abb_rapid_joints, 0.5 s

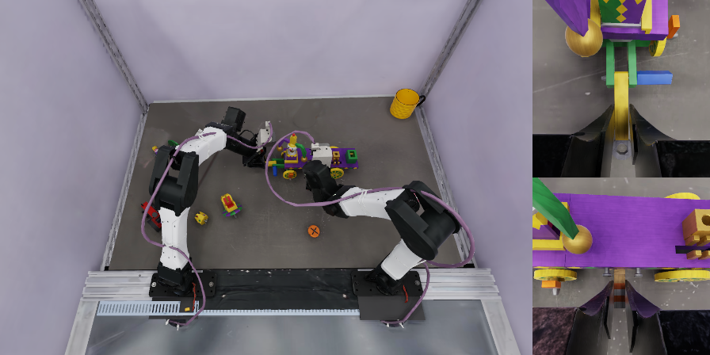R joints 41 93 40 18 34 22, 350 -114 64, 87 3 -49, 3 -100 -1, 12. L joints -20 122 90 -35 47 57, 404 56 53, 0 -77 -63, -100 -5 6, 14. Camera -162 12 954, 49 4 -87, 0 -100 -4
T_ROB_R: MoveAbsJ [40.9,92.8,39.7,18.1,34.0,21.7], vmax, fine, tool0;
T_ROB_R: g_MoveTo 11.6;
T_ROB_L: MoveAbsJ [-19.5,121.7,89.5,-35.3,47.0,56.8], vmax, fine, tool0;
T_ROB_L: g_MoveTo 13.7;

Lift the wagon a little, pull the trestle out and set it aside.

T_ROB_R: MoveAbsJ [40.9,92.7,39.6,18.2,34.0,21.7], vmax, fine, tool0;
T_ROB_R: g_MoveTo 0.0;
T_ROB_L: MoveAbsJ [-19.8,120.1,89.6,-33.4,49.3,56.5], vmax, fine, tool0;
T_ROB_L: g_MoveTo 0.0;
